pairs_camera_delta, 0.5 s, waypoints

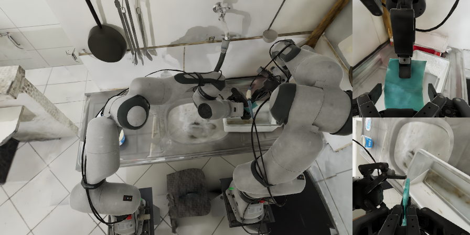R 401 -80 1056, -58 63 51, 66 0 75, 7. L 381 -60 1071, 74 -9 66, 48 77 -43, 89. Camera 1135, -2 -47 -88

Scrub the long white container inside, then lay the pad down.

R: position x=+0 y=+1 z=+0 grip=-6 | L: position x=-13 y=+1 z=-6 rotation rx=-0.1 ry=-1.1 rz=-0.6 grip=+1
